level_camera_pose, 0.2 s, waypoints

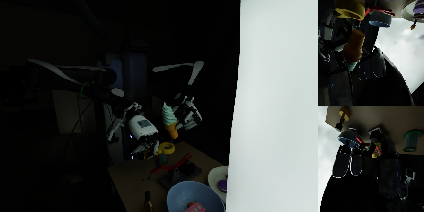R -47 307 482, 50 78 37, -58 -2 82, 17, tips 49 90 60, 51 49 64, 27 74 -2, 39 71 -18, 48 69 -36. L 51 214 545, -78 -1 -62, 62 1 -78, 45, tips 32 -113 65, 36 -35 74, 25 -74 9, 40 -72 -4, 57 -69 -15. Camera 411, 0 25 97, 100 0 0
R488577370550578537442498582017t500500500i500500500m500500500r500500500l500500500 L513553386422499438562501422045t500500500i500500500m500500500r500500500l500500500

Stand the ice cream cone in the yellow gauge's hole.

R488577371550578537442498582000 L511555385421495438562501421000t500499500
